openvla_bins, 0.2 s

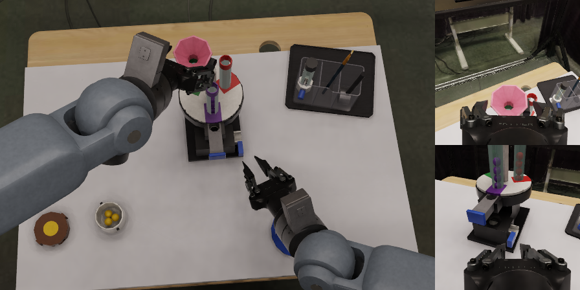R 66 35 1129, -35 -52 78, 90 -41 14, 24. L -46 -152 980, 29 -39 88, 92 38 -13, 78. Camera 1147, 0 -32 -95

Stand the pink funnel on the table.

128 128 128 128 128 128 61 128 127 130 128 128 128 193
